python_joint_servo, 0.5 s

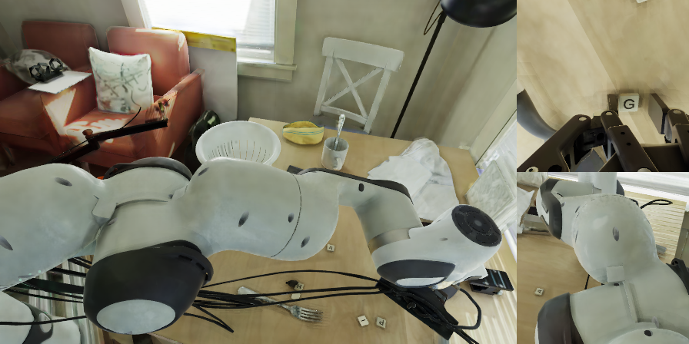R joints -20 68 -5 -54 13 127 -45, 750 -293 13, 13 6 -99, -28 96 2, 36. Camera 319 -344 683, 37 62 -70, 85 -52 -1
arm.servo_j([-0.352, 1.191, -0.092, -0.938, 0.219, 2.214, -0.781])
arm.gripper.move(0.036)

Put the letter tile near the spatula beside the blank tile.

arm.servo_j([-0.351, 1.166, -0.089, -0.995, 0.220, 2.265, -0.794])
arm.gripper.move(0.035)
